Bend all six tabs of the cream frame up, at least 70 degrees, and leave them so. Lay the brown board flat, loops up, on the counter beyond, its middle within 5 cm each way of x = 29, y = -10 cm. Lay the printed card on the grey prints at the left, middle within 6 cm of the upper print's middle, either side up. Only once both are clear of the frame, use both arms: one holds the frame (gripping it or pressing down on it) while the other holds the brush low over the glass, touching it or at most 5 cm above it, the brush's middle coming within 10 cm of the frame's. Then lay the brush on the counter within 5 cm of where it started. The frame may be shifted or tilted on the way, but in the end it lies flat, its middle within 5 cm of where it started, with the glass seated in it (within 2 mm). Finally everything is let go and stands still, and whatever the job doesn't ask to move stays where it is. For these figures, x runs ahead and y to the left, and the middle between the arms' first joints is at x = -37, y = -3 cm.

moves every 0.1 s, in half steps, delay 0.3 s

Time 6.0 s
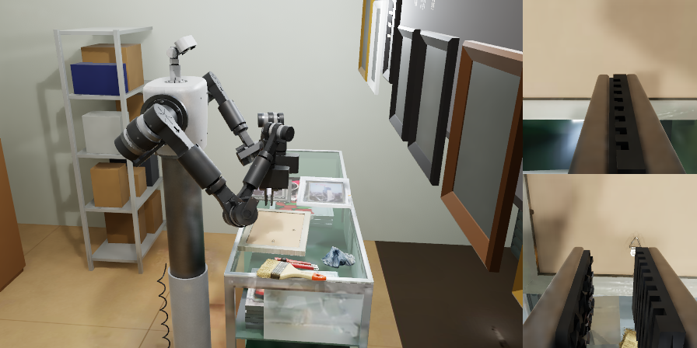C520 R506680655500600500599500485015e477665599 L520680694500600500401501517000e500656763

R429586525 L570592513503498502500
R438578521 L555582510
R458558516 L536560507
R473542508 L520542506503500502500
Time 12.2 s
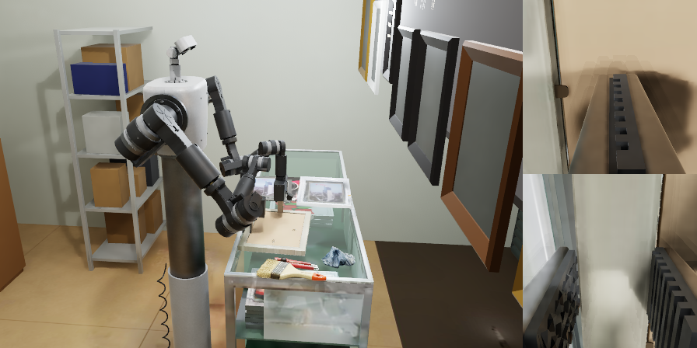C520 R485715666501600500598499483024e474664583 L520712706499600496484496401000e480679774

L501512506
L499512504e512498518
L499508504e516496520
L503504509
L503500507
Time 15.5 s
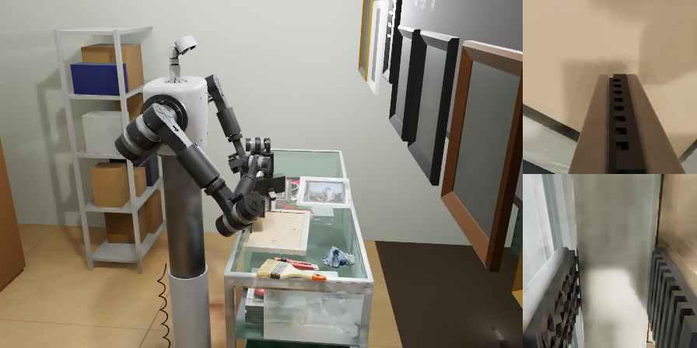C520 R485715666501600500599499484024e475664583 L507709704502600499404502470000e488675780

L479514488499518502500
L494514498500508500500
L497514501e473514494
L498508499e477510492
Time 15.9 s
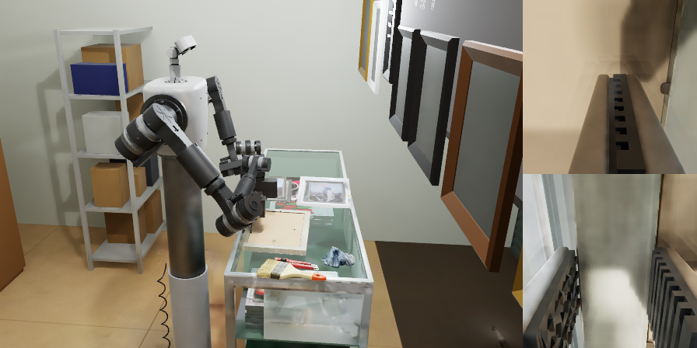C520 R485715666501600500599499484024e475664583 L499710700504600499401504513000e480679774

L494504498
hold
hold
L499506502
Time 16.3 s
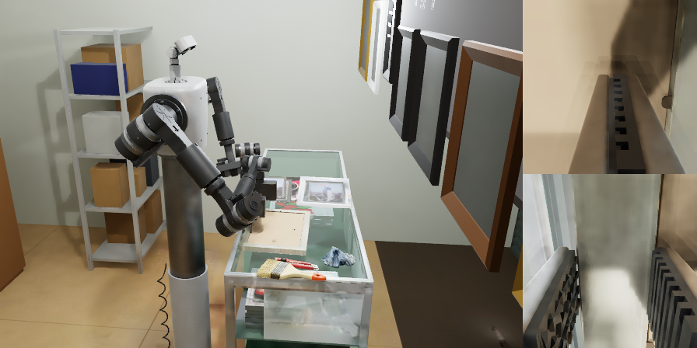C520 R485715666501600500599499484024e475664583 L499713699504600499402504517000e476681773

L497510505502498501500
L495512504
L497512501e472512491
Re516482494 L497508501e467514488
Re519478493 L488504499
R502500497 L488502499
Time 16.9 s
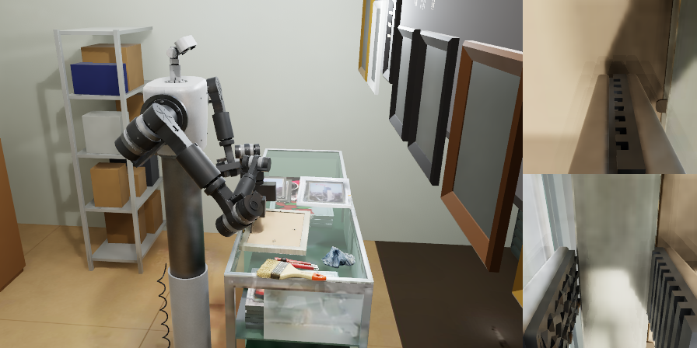C520 R485715666501600500599499484024e475664583 L499714700504600499401504516000e475682773

L488502499
L489500502
L489500502e474510492
Re516480494 L490500501e471510490
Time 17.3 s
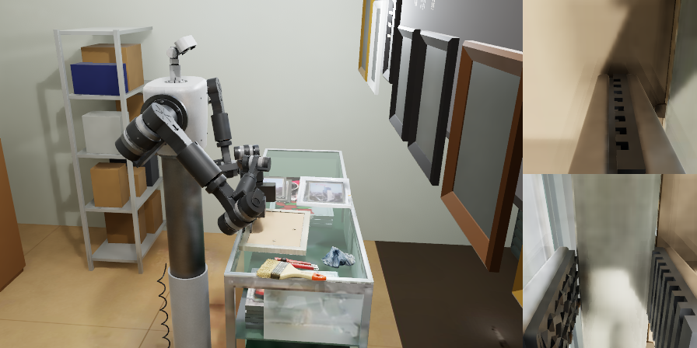C520 R485715666501600500599499484024e476662583 L498715700504600499401504516000e471684772

Re519478493 L486502500
L487500501
L487498501
L490498501
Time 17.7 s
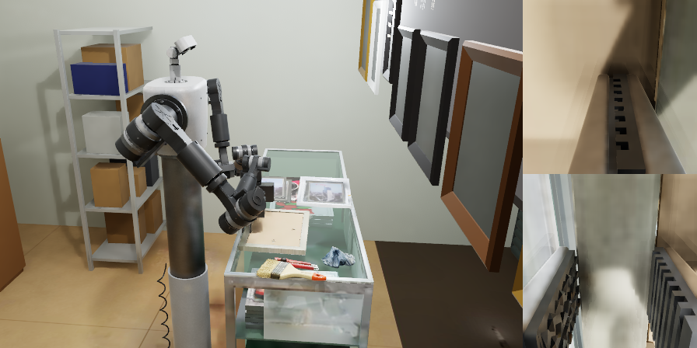C520 R484715666500600500599500485025e477661582 L496715700504600499401504515000e467685771

L492496502e479506491
Re513480494 L492494502e478506490
Re516478494 L487496498
R503500495 L490496501
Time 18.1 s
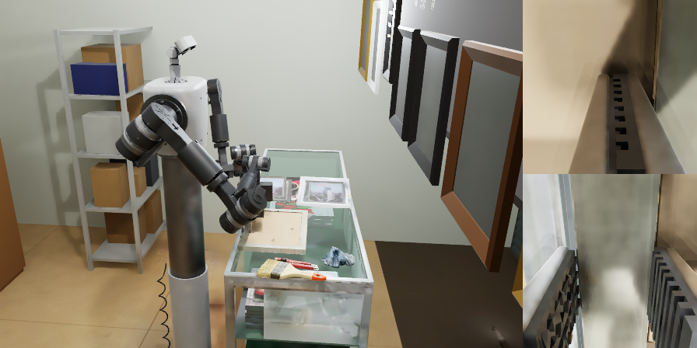C520 R484715666500600500599500486025e478660582 L495714701505600499401505515000e466686771

L492494502
R501498498500504500514 L492492502
R499496497 L494492498
R498494499e517478497 L497490498
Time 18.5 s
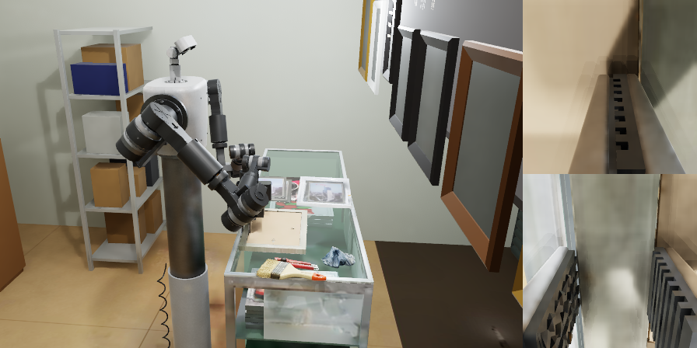C520 R484715666500600500599500486025e479658582 L493714701504600499401504515000e463686769

R500492500500500500492e518476498 L497488501
R502486497498500499504 L498486492499500502533e491496482
R501482498500500500507 L497484483499500502533e493492474
R500482500500500500489 L493482464499500504528
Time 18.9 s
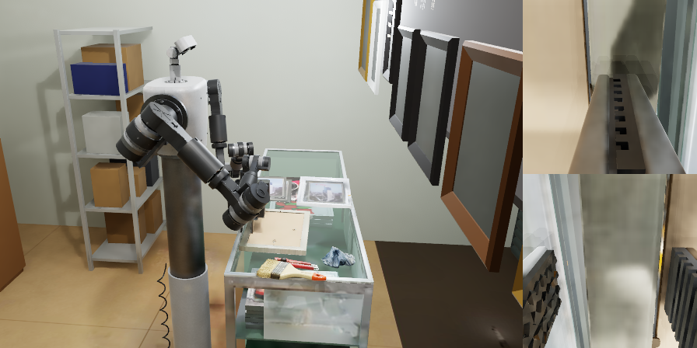C520 R485715665501600500599499483036e481656581 L491712701504600500401504516000e463686768

R502484501500500500486 L494480451501500506508
R507482493500500500477 L498490460
R513480484499500497481e517468482 L500500478
R520488473499500497483e514464471 L500510493
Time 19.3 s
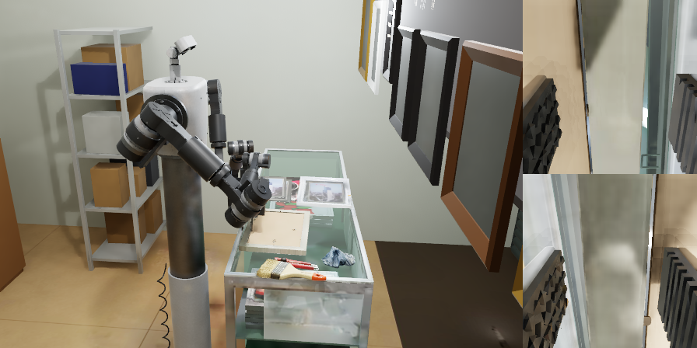C520 R485712665501600499598499483031e482653581 L490709696501600500401501516039e462684763

R529496464499500494488 L501514498
R524506468 L499508502
R517510475
R507512486
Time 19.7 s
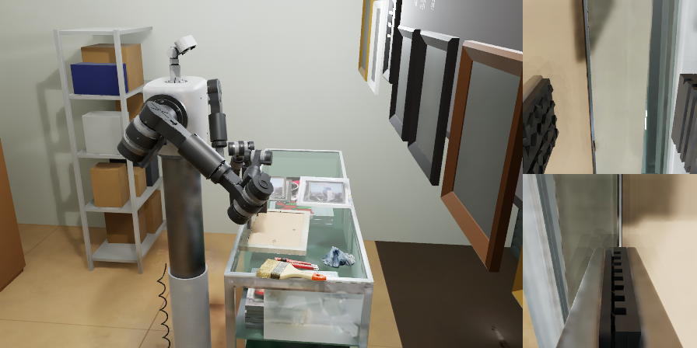C520 R488709661502600499598498483000e484650578 L490709692500600500401500516040e463682760

R502510494
R499512497e508484496 Le511498505
R500514500e511482495 Le513498506
R502506497
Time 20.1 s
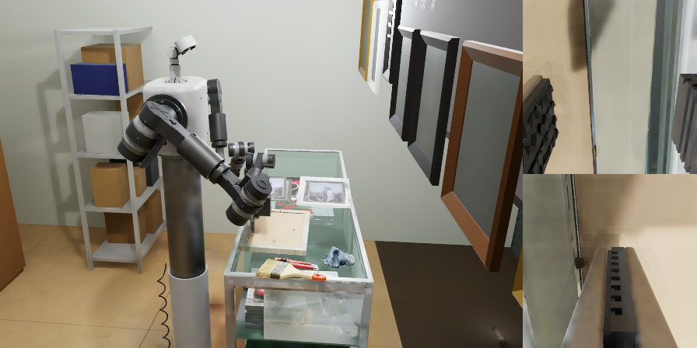C520 R491710657504600499598496483000e484648573 L490710692500600500401500516040e464682761

hold
hold
hold
R500500500500498500500 L500510500499498502500
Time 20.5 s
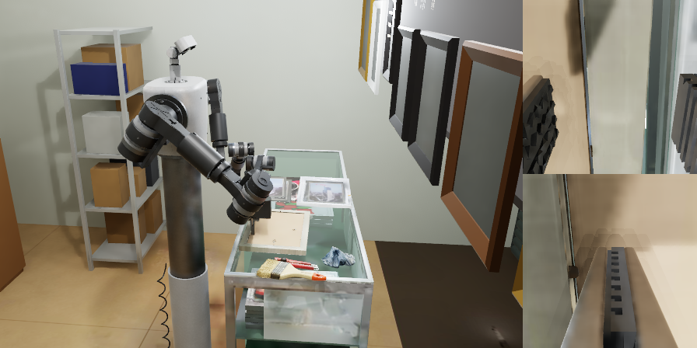C520 R491713657504600499598496483000e484647573 L490710692500600500401500516040e465682761

R502500501501496498500 L500522500499496502500
L499524502
L499520502
Re511484502 L499514502502500501495
Re512480501 L499510502502500501495
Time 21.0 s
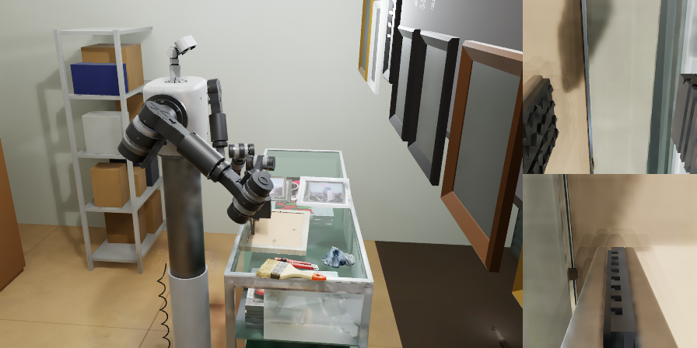C520 R491713657504600499599496484000e485646573 L490712692500600499401500515040e464683762

R501504498 L500506500500498500463
R496512502 L500504500500498500464
R496514502 L500502500500500500477
R496512502 L500502500500500500477
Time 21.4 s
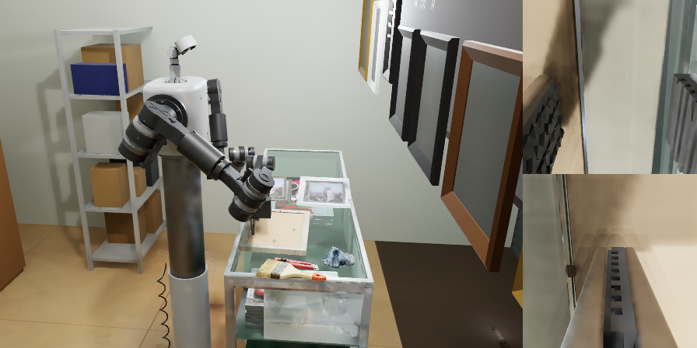C520 R491713657504600499599495484000e486644572 L490714692500600500401500514036e464683763

R494506501 L500500500500500500477
R494504501e511484502
R492502502e512482503
R493500500
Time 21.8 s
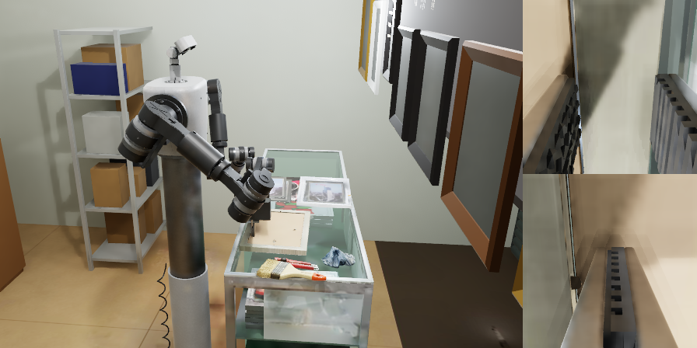C520 R491715657504600499599495484000e485645572 L490715692500600500401500514024e464683763

R492500502
R489502502
R489500502
R489500502e509484504
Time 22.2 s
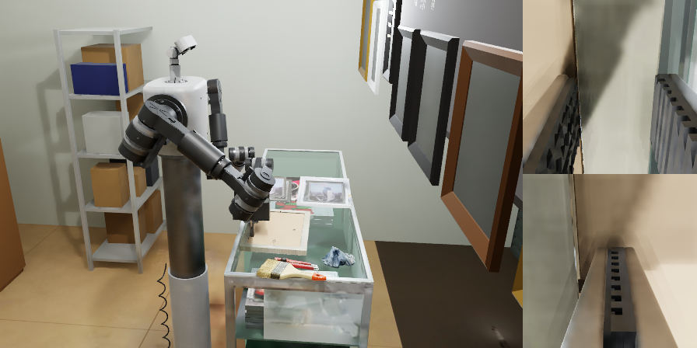C520 R490715657505600499599495484000e486643572 L490715692500600500401500514024e464683763

R489500502e512480503
R490498501
R490498501
R491496503
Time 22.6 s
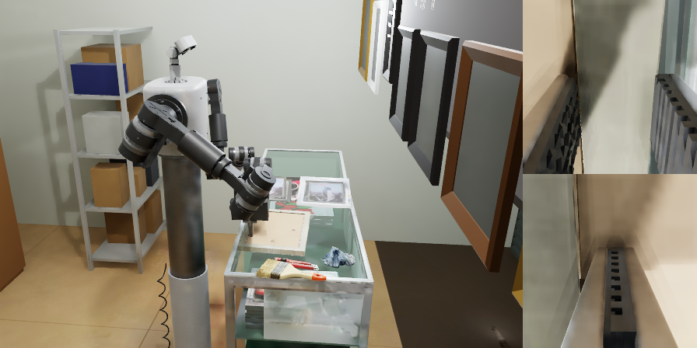C520 R489715657506600499599494484000e487643573 L489715692499600500401499516024e464683763

R491494503
R489496502
R489496502e514478504
R490494501e516474506
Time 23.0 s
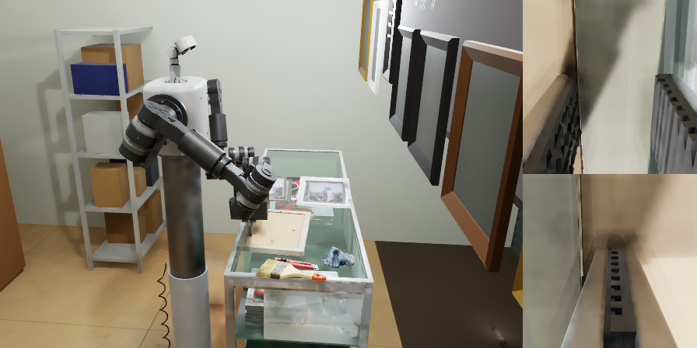C520 R488714657506600499598494484000e487641573 L489715692499600500401499517024e464683763

R493492500
R494494501
R496490502
R497488501
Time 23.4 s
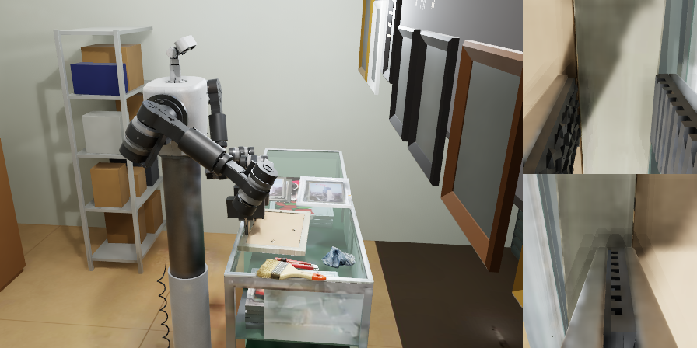C520 R485713658504600499599496484000e489639573 L490715692500600499401500515024e464683763

R506490494500514500500e509478497
R517490489502528501500e507480490
R536490478502556501500
R550492468502584504500
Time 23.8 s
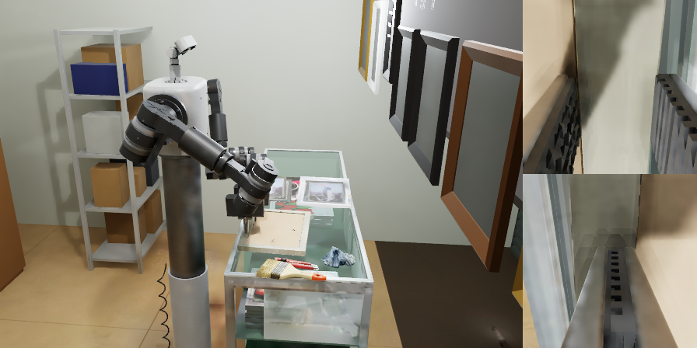C520 R485711658505600499598495482000e489638573 L490715692500600499401500515024e464683763

R559496462504596505500
R563498460505602503500
R561500459505602503500
R561500462505602503500
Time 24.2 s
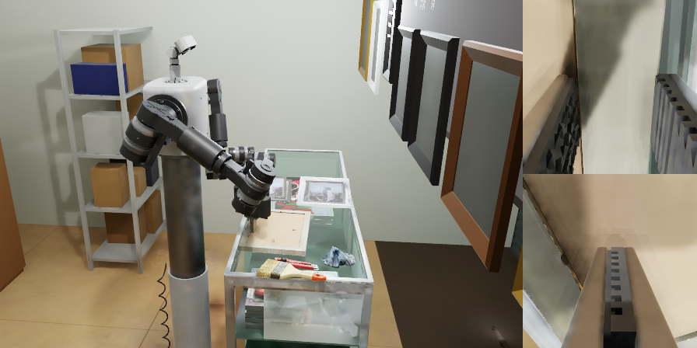C520 R493709654503600499579497439000e488638569 L490715692500600499401500515024e464683763

R554506466503588502500e472532481
R545510472503574502500e474534488
R523514487505546503500
R512514493502520501500
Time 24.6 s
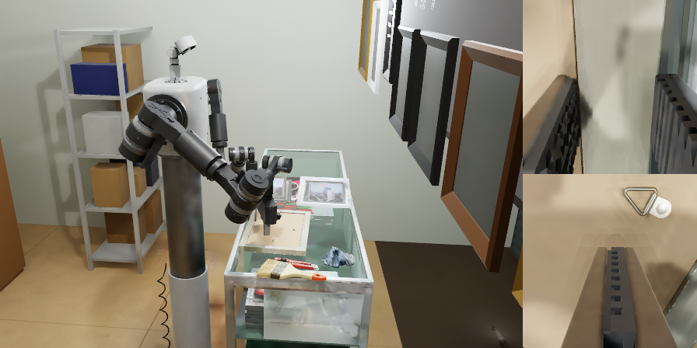C520 R506708646501600501515501401000e482642562 L490715692500600499401500515024e464683763

R504514498500506500500
R501514503
R499508504
hold
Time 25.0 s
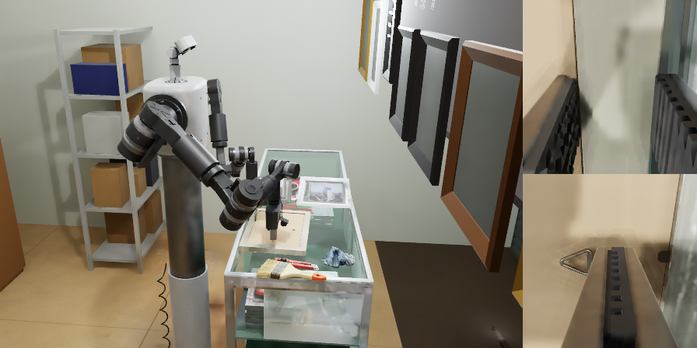C520 R510711642501600502486502401000e479646561 L490715692500600499401500515024e464683763

hold
hold
hold
hold
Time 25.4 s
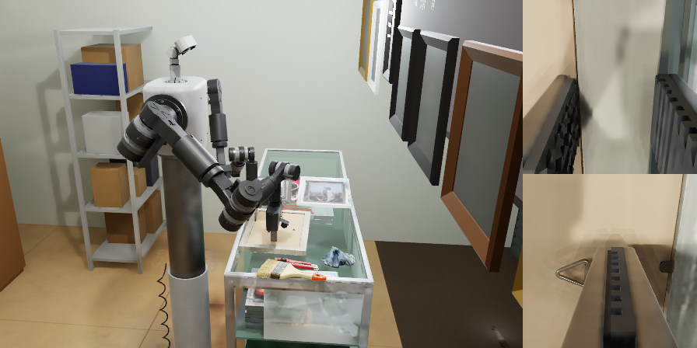C520 R511712642501600502485502401000e478647561 L490715692500600499401500515024e464683763

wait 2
R499504497
R500510493503502499500
R500512493
R499512494
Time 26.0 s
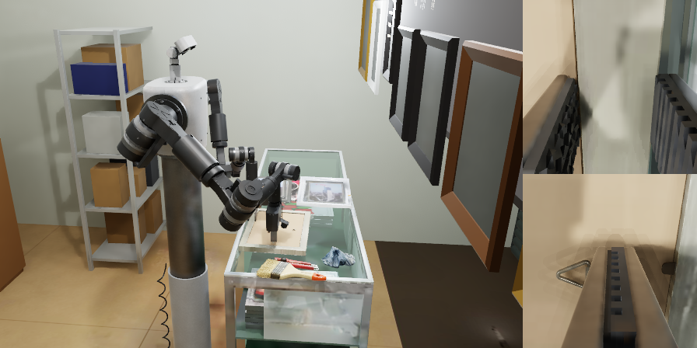C520 R511713642501600502485502401000e478647561 L490715692500600499401500515024e464683763

R499506497
R498504496
R498502492
R498500492
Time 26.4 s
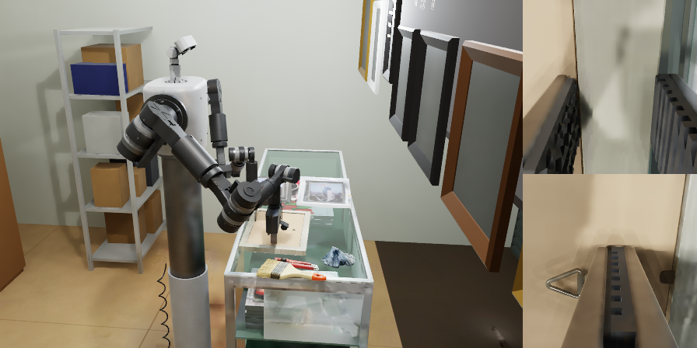C520 R511714641501600503484504401000e477647560 L490715692500600499401500515024e464683763

R499500490
R499500490
R499500490
R499500490
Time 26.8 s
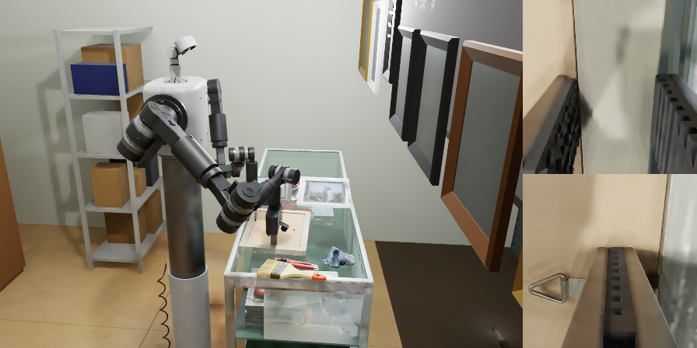C520 R511715640501600503484503401000e477647559 L490715692500600499401500515024e464683763

R498500489e502486489
R498500489e502486489
R499498487
R499496490
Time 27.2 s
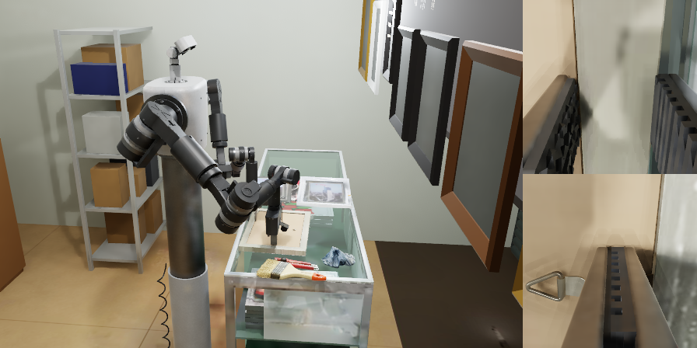C520 R510714639502600505485505401000e476647557 L490715691500600499401500515024e464683763

R499494490
R499494490
R499494490
R498494492
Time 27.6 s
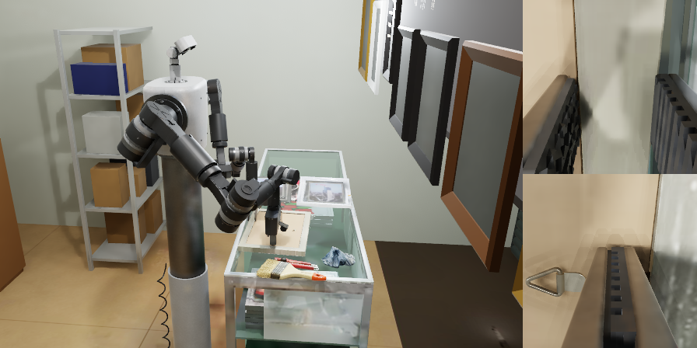C520 R510714639501600505485505401000e476645556 L490715691500600499401500515024e464683763

R500494493
R500492493
R501490496e506482494
R499488497e509480497
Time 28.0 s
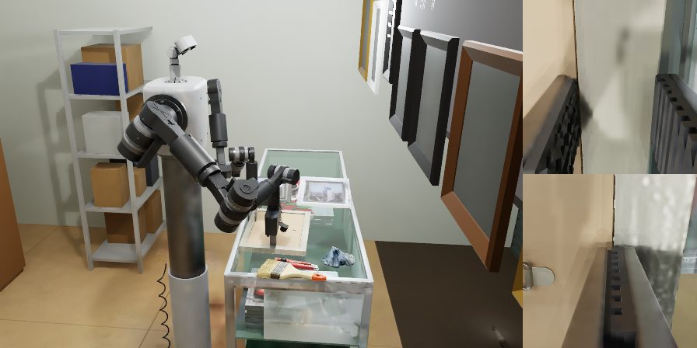C520 R510713636501600504484504401000e476644554 L490715691500600499401500515024e464683763

R509488501500484500500
R516490508500472500500
R533490519498444499500
R544488527500416500500
